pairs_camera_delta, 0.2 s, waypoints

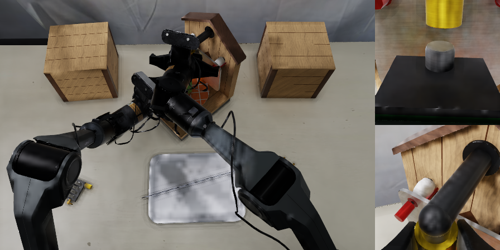R 6 -180 783, 21 -57 79, 97 21 -11, 28. L -35 -105 862, 72 -51 46, 68 66 -32, 64. Camera 852, -1 -45 -89

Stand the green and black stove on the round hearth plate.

R: position x=+0 y=-1 z=+1 rotation rx=+0.6 ry=+0.2 rz=+0.2 grip=-8 | L: position x=+6 y=-11 z=-11 rotation rx=+1.5 ry=+2.7 rz=-0.3 grip=-10
